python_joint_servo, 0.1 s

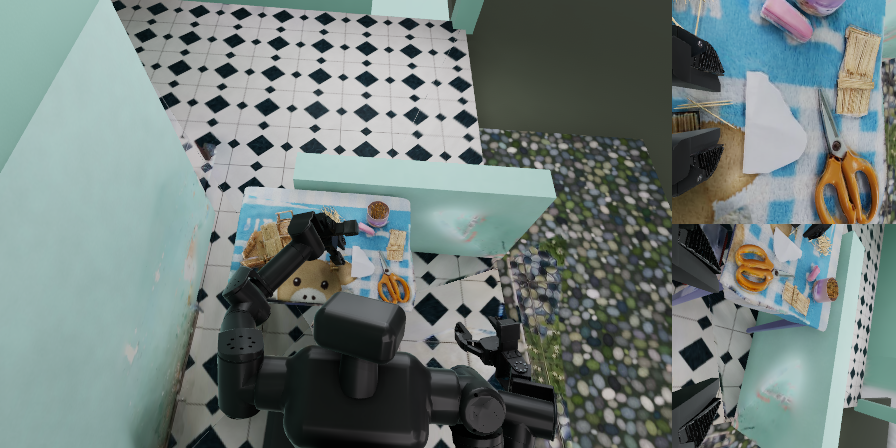R joints 58 -8 -49 -160 -28 46 31, 260 -347 211, 78 18 -60, 24 -97 2, 82. L joints -47 18 -52 -70 -18 35 -70, 520 50 29, 2 -40 -91, -100 -4 -1, 38. Camera -98 43 1347, 49 3 -87, 8 -100 1
right.servo_j([1.012, -0.142, -0.851, -2.789, -0.493, 0.802, 0.536])
right.gripper.move(0.082)
left.servo_j([-0.815, 0.306, -0.911, -1.215, -0.312, 0.604, -1.223])
left.gripper.move(0.038)

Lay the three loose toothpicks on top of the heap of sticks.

left.servo_j([-0.811, 0.300, -0.913, -1.195, -0.311, 0.591, -1.214])
